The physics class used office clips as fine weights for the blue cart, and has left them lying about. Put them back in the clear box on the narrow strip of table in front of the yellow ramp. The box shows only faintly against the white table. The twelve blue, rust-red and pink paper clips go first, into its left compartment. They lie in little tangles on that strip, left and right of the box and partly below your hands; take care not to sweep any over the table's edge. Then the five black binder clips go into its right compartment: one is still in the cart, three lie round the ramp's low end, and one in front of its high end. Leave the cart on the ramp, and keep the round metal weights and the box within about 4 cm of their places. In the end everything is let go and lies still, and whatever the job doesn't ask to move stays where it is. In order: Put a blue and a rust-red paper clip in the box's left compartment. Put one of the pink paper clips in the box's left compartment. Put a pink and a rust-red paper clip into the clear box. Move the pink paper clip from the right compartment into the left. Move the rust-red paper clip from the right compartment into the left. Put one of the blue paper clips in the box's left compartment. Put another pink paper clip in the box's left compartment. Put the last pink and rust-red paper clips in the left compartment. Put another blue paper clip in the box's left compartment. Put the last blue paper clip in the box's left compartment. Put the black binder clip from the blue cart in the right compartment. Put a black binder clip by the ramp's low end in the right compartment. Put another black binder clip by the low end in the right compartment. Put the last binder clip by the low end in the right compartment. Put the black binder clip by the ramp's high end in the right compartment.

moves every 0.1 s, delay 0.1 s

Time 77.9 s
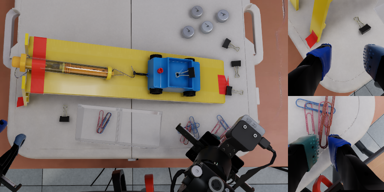C580 R535653252532589532573499431009e521592184 L440637260543567560580501441037e414574186

R501495506503499499500
R501495506503499499500
R501496504
R501498503
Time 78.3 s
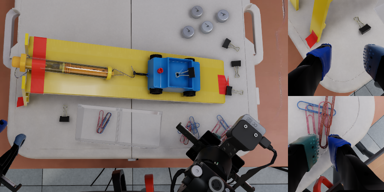C580 R535653252533589533572499431009e521592184 L440637260543567560580501441037e414574186

R501499502
hold
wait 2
R498496501500493500500
R497493501500486500500
